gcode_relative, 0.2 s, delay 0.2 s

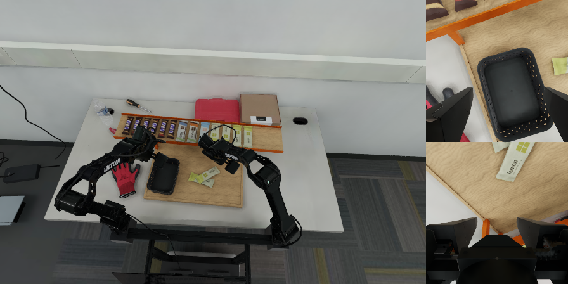R 338 -81 171, 31 -17 -94, 55 84 3, 63. L 300 246 252, 39 -16 -91, -37 -93 0, 64. Camera -164 -39 1213, 51 1 -86, 7 -100 3

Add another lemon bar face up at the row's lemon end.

T1 G91 G1 X-8.5 Y20.1 Z-12.7 A0.8 B3.7 C-3.9 S64.2
T2 G91 G1 X0.0 Y0.0 Z0.0 A0.0 B0.0 C0.0 S65.3
